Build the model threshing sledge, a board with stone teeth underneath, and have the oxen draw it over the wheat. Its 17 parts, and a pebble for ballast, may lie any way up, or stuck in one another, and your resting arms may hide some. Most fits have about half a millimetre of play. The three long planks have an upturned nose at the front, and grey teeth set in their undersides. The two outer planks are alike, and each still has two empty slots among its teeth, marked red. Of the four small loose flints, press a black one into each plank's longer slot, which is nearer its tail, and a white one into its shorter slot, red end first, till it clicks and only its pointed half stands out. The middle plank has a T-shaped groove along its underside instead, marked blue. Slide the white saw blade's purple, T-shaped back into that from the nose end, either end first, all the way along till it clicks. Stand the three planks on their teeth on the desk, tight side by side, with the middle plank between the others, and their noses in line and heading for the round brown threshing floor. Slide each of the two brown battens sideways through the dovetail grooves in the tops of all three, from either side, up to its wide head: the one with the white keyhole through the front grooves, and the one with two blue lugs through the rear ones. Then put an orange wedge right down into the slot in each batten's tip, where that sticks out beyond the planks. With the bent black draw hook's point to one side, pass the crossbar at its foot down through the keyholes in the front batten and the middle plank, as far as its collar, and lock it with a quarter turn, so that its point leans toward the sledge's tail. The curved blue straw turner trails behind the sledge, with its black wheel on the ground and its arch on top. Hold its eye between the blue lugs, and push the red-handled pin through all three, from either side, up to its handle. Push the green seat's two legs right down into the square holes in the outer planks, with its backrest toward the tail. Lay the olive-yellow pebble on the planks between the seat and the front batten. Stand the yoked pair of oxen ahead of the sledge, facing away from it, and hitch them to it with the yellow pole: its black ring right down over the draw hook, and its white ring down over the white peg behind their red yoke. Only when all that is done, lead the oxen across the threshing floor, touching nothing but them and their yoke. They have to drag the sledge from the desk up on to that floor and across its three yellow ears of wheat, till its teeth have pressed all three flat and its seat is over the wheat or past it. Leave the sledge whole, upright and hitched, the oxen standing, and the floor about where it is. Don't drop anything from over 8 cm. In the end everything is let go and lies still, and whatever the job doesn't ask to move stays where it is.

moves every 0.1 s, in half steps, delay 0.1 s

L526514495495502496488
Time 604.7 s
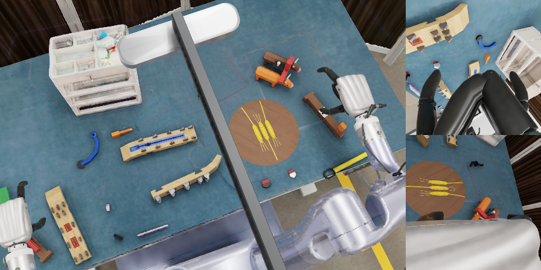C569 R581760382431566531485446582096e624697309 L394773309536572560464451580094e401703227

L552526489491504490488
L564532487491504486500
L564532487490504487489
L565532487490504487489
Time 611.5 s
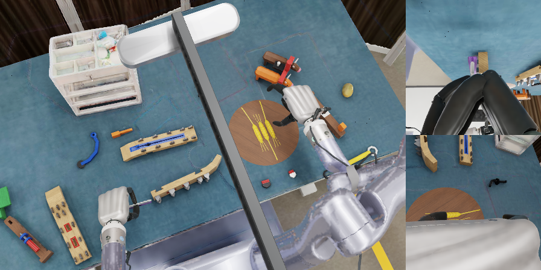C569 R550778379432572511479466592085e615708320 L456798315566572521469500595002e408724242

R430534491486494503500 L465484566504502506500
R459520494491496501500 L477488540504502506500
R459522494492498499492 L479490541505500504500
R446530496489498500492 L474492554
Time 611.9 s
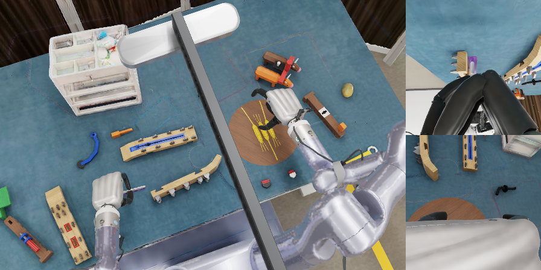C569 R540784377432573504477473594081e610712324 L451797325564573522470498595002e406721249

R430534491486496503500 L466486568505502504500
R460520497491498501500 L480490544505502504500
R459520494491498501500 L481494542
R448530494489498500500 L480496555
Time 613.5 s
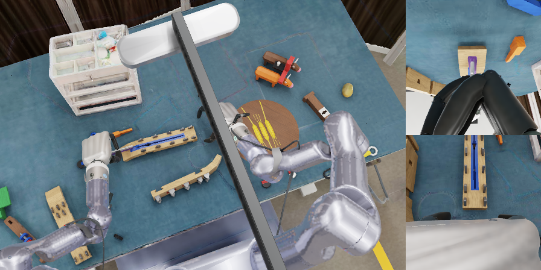C569 R500806373432571480470499596073e581726334 L440801354563573526466496594002e410720267

R477518493
R483514495
R487508495
R489508496
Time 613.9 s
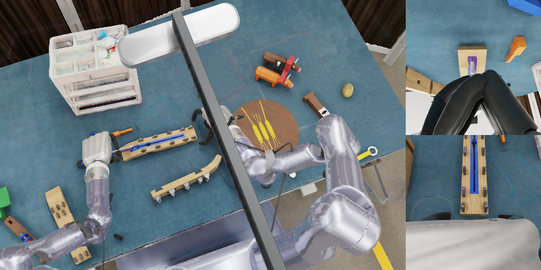C569 R498809372432570479470500595073e578728334 L440801354563573526466495594002e410720267

R488508497
R486510497
R489508496
R493502497
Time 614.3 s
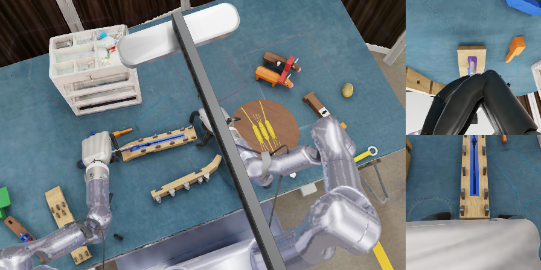C569 R496811371432570479470500595073e576729333 L440801354563573526466495594002e410720267

R496500499
R497500501500500500479
R498500499498500499479
R496500499498500499484
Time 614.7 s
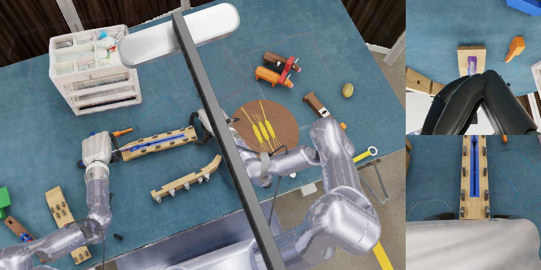C569 R496811371432570479470500595048e576730333 L440801354563573526466495594002e410720267

R496502499500500500491
R497500501500500500460
R500500500500500500461
R500500500500500500461
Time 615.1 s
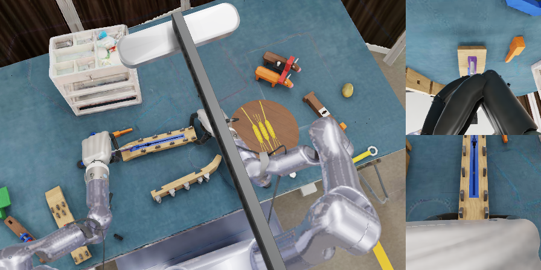C569 R495811371432570479470500595044e575730333 L440801354563573526466495594002e410719267

R500500500500500500461
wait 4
L502506501494506500500
L505512504490512498500
L502506505494508500500
hold
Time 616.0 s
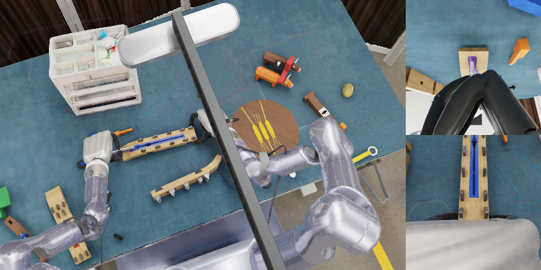C569 R495811371432570479470500595044e575730333 L441802355564574520471499596002e410718268

hold
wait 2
L500502500
L502506501
L506506502
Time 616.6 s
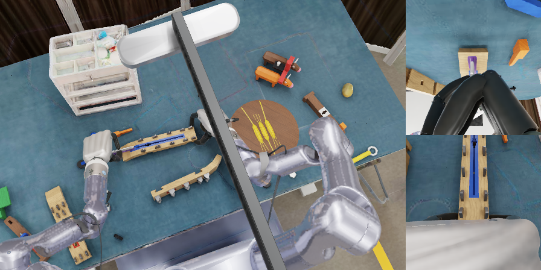C569 R495811371432570479470500595044e575730333 L441802355564574520471499596002e410718269

L508506501
L511506500
L513506501
L515506500
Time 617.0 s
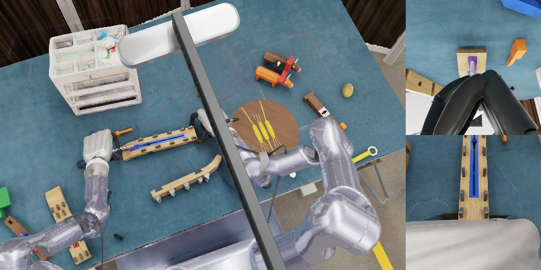C569 R495811371432570479470500595044e575730333 L441802356563575521470498595002e410718269

L516506498500502496500
L519508497498502495500
L519508497
L520508497498502495500
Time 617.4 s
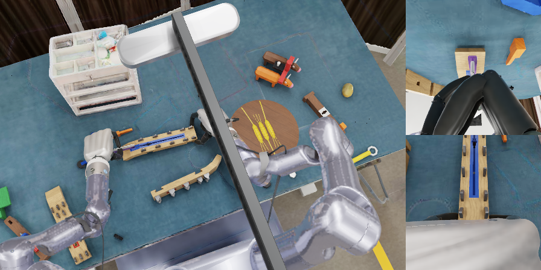C569 R495811371432570479470500595044e575730333 L441802356563574521470498595002e411719270

L525508497500502494500
L527508498500504494500
L527510496498504495500
L526510495498504495500
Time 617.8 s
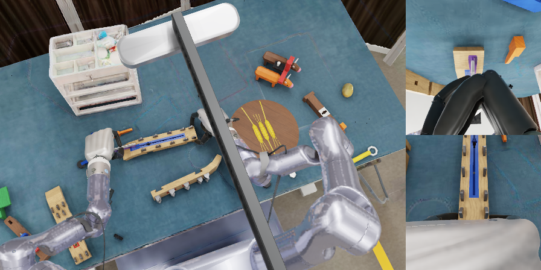C569 R496811371432570479470500595044e575730333 L442802357564573523469497595002e411720270

L524508494498504495500
L523508492496504494500
L521508491495504496500
L521508491
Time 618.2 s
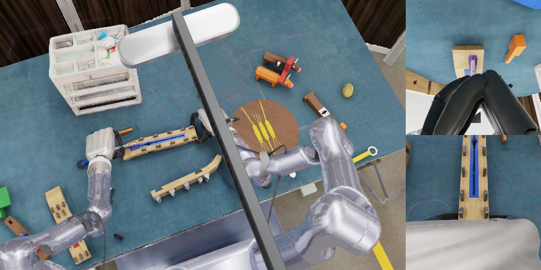C569 R496811371432571479470500595044e575730333 L443802357565573523469498595002e412720270

L521508491
L518508492
L516508491
L516508491
L516508491
L516508491
L516508491
L516508491
L516508491
L516508491
L516508491
L509508488
L501506487
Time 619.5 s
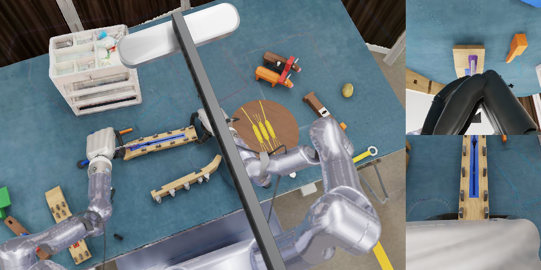C569 R496811371432571479470500595044e575730333 L443802357565572522470498595002e411719270

L494504487
L487502488
L490504492
R503500503 L488502493
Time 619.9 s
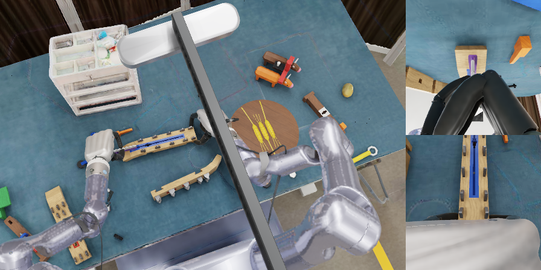C569 R495811371432570478470500595044e575730333 L442803355566572520471500596002e410718268

R503500503 L488498493
R503500503 L487498495
L494490498500500504500
L498484499499500508500
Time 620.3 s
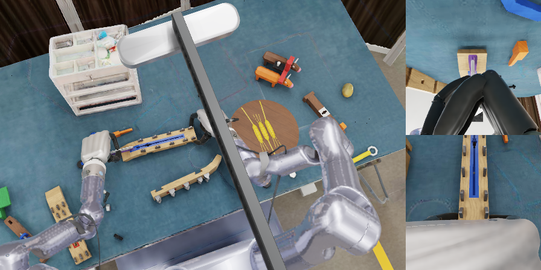C569 R495811371432570478470500595044e575730333 L440802354565573520471500596002e409717268

L500488500
L499494502
hold
hold
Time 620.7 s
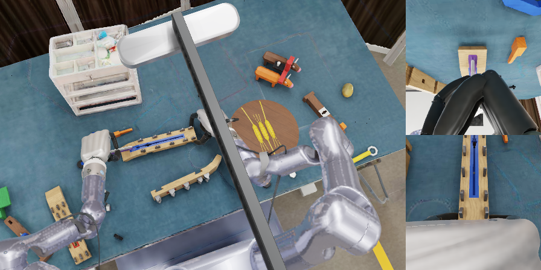C569 R495811371432570478470500595044e575730333 L440800354564575520471499596002e409716269

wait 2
L504506500499498497500
L506510500
L508510501
L506506502
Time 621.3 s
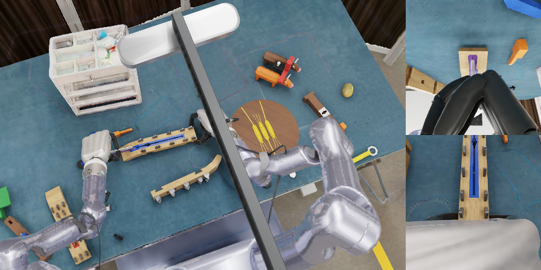C569 R495811371432570478470500595044e575730333 L440802354564574520470500595002e409716269

hold
hold
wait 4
L500502500
L502504501
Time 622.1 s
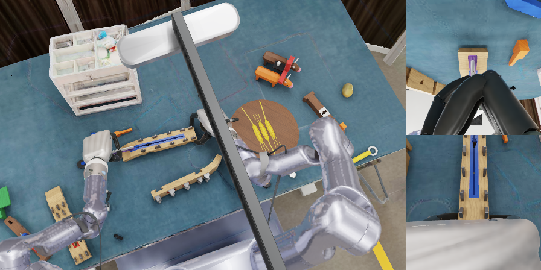C569 R495811371432570478470500595044e575730333 L441802355564574520470500595002e410717269

L503506499
L503506499
L504504500
L506504500
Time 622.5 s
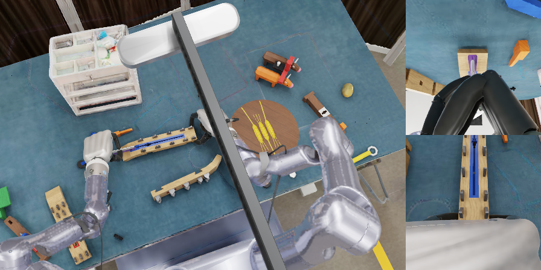C569 R495811371432570479470500595044e575730333 L441803355564574520470500595002e410718269

L506504500
L507504499
L509506499499500497500
L513506499
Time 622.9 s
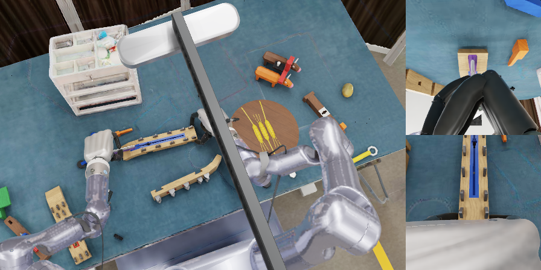C569 R496811371432570479470500596044e575730333 L441803356564574521469499595002e411718270

L513506499
L516506498500502496500
R497500497 L518506499
R497500497 L520506497
